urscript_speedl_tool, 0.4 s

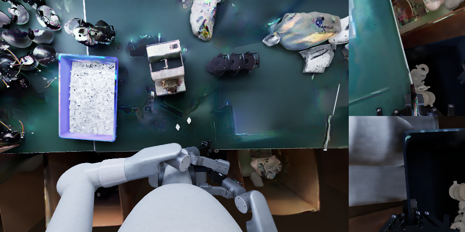R 169 792 -356, -43 90 9, -2 -11 99, 3. L 160 721 -227, 63 77 -11, -17 0 -99, 8. Camera 734, -1 100 -9, 100 1 0

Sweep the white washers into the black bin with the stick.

speedl(in_tool([0.000, 0.000, 0.000, 0.00, 0.00, 0.00]), a=5) # right
rq_move(255) # right
speedl(in_tool([-0.032, -0.057, -0.132, -0.01, 0.00, -0.02]), a=5) # left
rq_move(255) # left
